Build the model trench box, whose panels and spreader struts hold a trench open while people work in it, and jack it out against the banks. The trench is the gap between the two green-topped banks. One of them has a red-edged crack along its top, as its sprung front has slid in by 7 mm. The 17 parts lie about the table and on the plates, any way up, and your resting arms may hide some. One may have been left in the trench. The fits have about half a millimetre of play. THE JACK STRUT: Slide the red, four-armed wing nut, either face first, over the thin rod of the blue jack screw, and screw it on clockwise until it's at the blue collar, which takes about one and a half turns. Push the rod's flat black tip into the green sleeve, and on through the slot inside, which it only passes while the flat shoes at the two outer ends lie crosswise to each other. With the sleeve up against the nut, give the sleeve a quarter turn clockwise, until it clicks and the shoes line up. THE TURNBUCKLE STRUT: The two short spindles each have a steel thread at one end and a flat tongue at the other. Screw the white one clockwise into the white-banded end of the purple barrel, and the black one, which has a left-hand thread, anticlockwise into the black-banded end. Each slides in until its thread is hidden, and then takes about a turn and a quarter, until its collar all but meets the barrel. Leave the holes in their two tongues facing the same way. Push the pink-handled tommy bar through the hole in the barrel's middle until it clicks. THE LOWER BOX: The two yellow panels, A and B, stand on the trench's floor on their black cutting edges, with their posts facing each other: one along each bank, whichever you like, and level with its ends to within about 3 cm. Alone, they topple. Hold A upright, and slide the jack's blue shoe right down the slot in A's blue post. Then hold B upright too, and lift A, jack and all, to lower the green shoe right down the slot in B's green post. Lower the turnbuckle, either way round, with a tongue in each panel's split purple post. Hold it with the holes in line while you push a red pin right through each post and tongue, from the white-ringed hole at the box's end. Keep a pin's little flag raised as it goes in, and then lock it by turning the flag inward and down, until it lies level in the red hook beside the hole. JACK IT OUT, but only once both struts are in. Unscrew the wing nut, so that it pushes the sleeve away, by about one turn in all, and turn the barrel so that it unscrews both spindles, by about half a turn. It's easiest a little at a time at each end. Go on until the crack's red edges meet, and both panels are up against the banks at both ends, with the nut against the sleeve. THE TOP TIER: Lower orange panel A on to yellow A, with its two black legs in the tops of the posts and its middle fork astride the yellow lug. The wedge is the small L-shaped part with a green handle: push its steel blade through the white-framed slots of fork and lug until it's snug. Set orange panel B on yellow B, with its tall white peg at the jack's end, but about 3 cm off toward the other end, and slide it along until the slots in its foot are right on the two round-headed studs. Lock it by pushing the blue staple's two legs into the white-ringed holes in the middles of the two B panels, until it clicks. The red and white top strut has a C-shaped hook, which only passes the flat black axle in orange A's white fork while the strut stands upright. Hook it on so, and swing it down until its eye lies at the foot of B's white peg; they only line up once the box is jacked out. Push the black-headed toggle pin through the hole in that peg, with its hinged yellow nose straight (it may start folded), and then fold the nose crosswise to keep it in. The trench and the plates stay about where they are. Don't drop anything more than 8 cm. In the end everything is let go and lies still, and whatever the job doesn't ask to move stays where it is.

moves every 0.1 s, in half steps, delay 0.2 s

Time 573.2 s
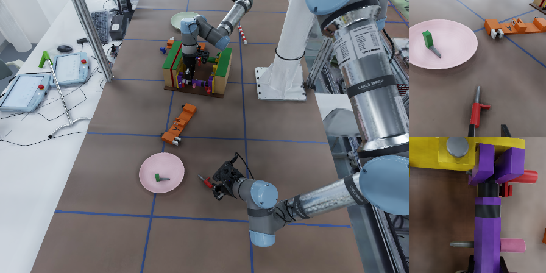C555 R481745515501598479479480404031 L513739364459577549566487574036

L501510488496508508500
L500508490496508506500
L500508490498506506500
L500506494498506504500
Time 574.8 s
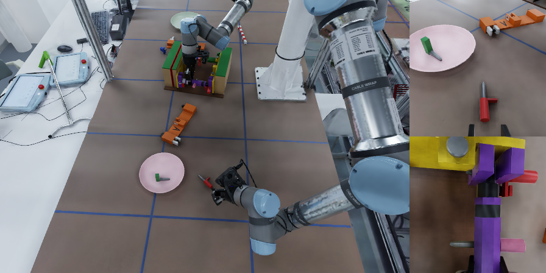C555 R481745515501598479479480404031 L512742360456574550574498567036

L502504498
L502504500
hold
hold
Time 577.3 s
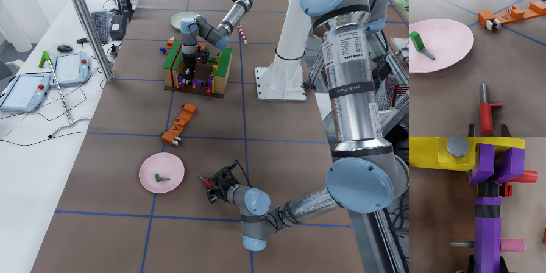C555 R481745515501598479479480404031 L507751365456574551575499566036

L494510506
L494508504
L494508504
L496508504
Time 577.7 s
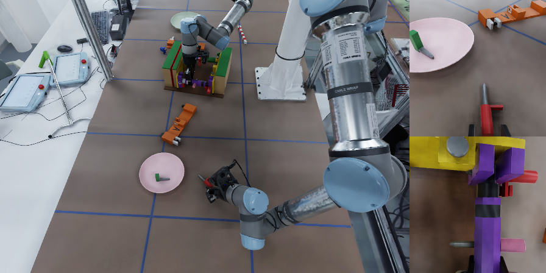C555 R481745515501598479479480404031 L507752366456574551575499567036

L496508504
L496508504
L496508504
L496506502
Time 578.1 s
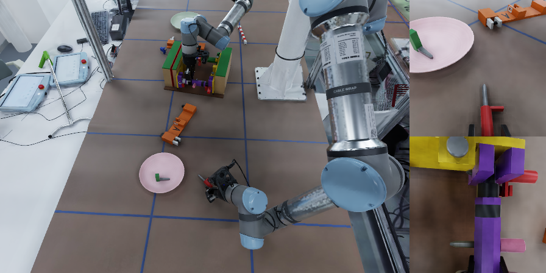C555 R481745515501598479479480404031 L506753367456574551575498567036

L496506502
L496506502
L496506502
L496506502
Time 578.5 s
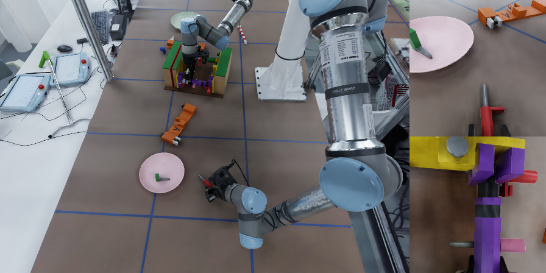C555 R481745515501598479479480404031 L506754367456574551575498567036

L496504502
L496504502
L496504502
L498504502
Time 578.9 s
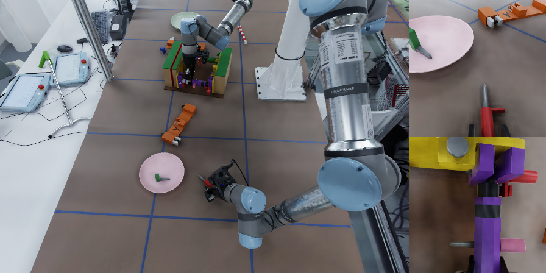C555 R481745515501598479479480404031 L506754368456574551575498567036

L498504500
L500502500500500498464
L500502500500500498464
L500502500500500498464
hold
L498500498500500500472
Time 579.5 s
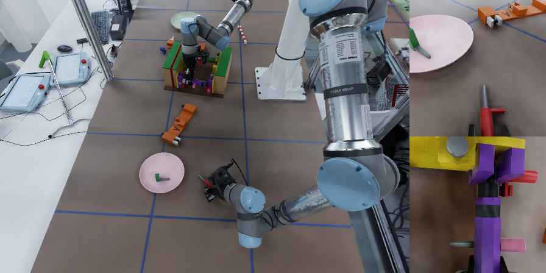C555 R481745515501598479479480404031 L505755368457575551575498566032

L498500498500500500484
L500500498500500500484
L500500500500500500484
hold
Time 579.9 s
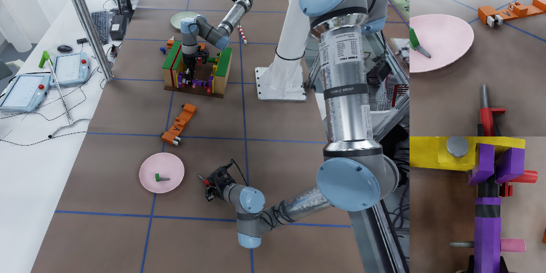C555 R481745515501598479479480404031 L505755368457575551575498567016

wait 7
L500490500
L500480500
L500452498
L500426496
L496430506498504502490
L493440518498508502490
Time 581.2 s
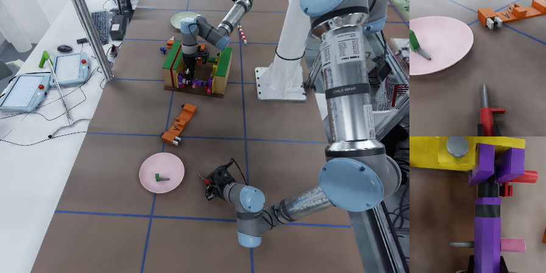C555 R481745515501598479479480404031 L505754368457575551575498566016

L489456529496512504490
L486466535496514504490
L487476533498512504490
L486480535498512504490
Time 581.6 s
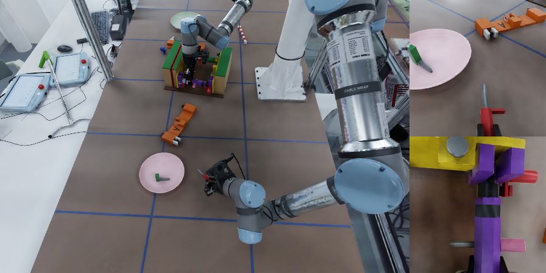C555 R481745515501598479479480404031 L504745370458575551577499564016

L484484537498512504490
L482486541498512504490
L480486543498514504490
L480486545498514504490
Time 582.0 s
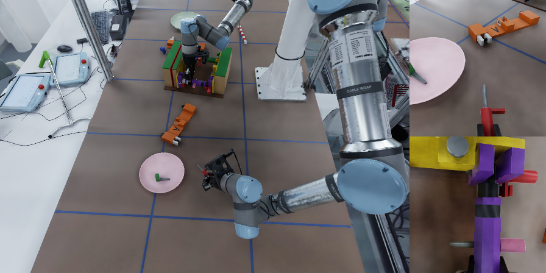C555 R481745515501598479479480404031 L503743374460575553580501560016

L480488547498514506490
L480488547498514506490
L484490539498510504490
L484490539500510504490
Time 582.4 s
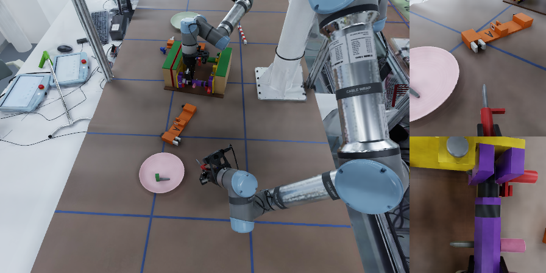C555 R481745515501598479479480404031 L501742379461575554583503556016

L482492539500510504490
L480492543500510504490
L480492545500510504490
L480492547498510504490
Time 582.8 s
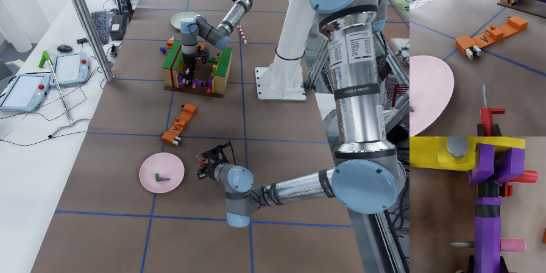C555 R481745515501598479479480404031 L499741384463574556585504552016

L480492547498510504490
L478492547498512504490
L482494539500510504490
L482494539500510504490
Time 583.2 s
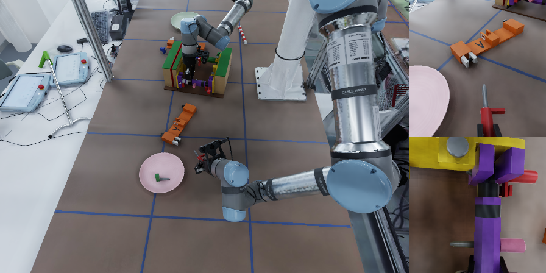C555 R481745515501598479479480404031 L497740390464574557588506548016

L482496539500508504490
L482496541500508504490
L480496545498508504490
L480496547498510504490
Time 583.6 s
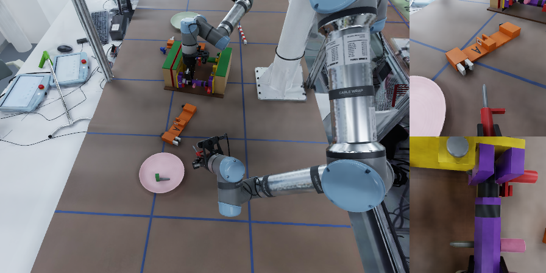C555 R481745515501598479479480404031 L496740394465574558589507545016

L480496549498510504490
L480496549500510504490
L484498541500508502490
L484498539500508502490
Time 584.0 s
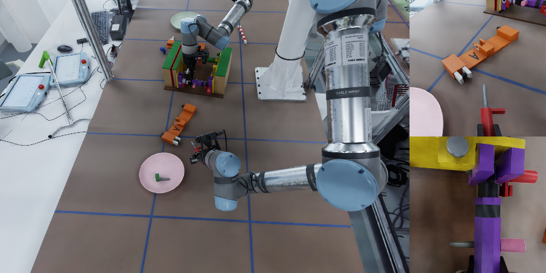C555 R481745515501598479479480404031 L493739400466573559591509541016

L484498541500508502490
L484498543500510504490
L482498545500510504490
L482498547500510504490
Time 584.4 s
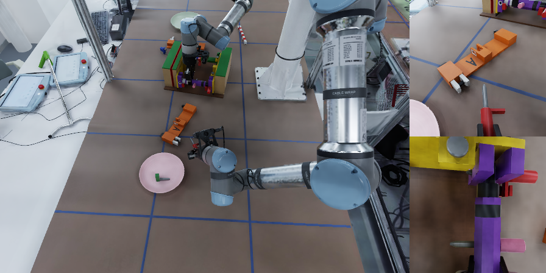C555 R481745515501598479479480404031 L491739404467573560592510538016

L480500547500510504490
L480500547498508504490
L484500539498508502490
L484500539498506502490
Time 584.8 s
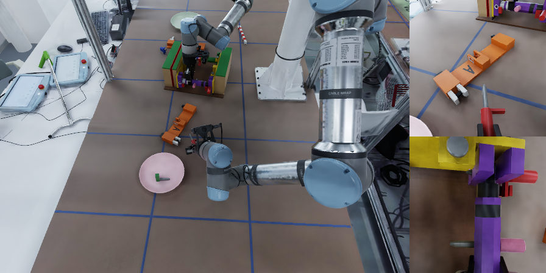C555 R481745515501598479479480404031 L489739410469572561593511534016

L484500541500508502490
L484500543500508504490
L482500547500508504490
L482502545500508504490
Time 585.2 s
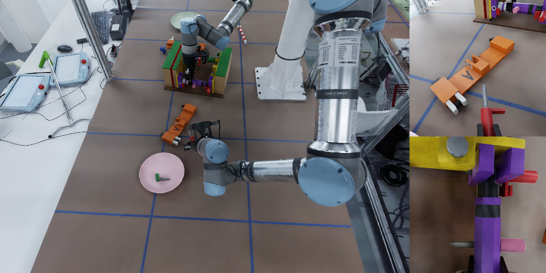C555 R481745515501598479479480404031 L487739415470572562594513531016

L482502547500508504490
L482502547500508504490
L484502539500508502490
L484502537500508502490
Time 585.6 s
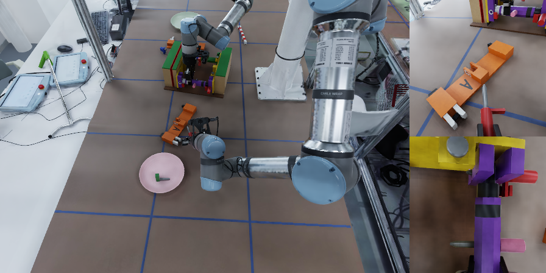C555 R481745515501598479479480404031 L485739420470572563595514528016

L484502539500508502490
L484502541498508504490
L482500543498508504490
L482502545498508504490
